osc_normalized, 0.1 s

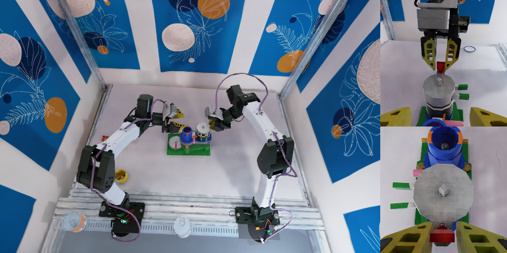R 362 -89 198, -3 64 -77, 100 7 1, 17. L 343 55 253, 11 -97 -23, -99 -12 1, 48. Camera -165 18 991, 55 0 -84, 4 -100 3

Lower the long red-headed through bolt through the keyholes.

[0.004, 0.000, 0.002, 0.003, -0.007, 0.000, -0.19, 0.000, 0.000, 0.000, 0.000, 0.000, 0.000, -0.04]
